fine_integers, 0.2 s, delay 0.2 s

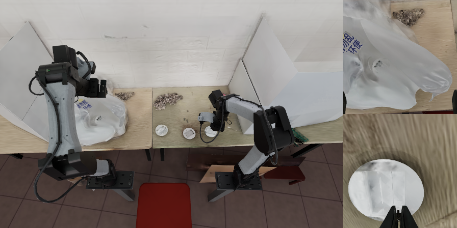R 259 -213 30, 0 0 -100, 97 -24 0, 6. L 274 341 306, 49 0 -87, 1 -100 1, 98. Camera -186 41 867, 54 -2 -84, 0 -100 3
25928,-21299,3027,-24739,-19329,17,638,27446,34114,30593,30360,142,7949,9820

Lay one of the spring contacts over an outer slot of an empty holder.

26130,-21254,3022,-24723,-19339,17,270,27445,34105,30596,30354,141,7950,9820
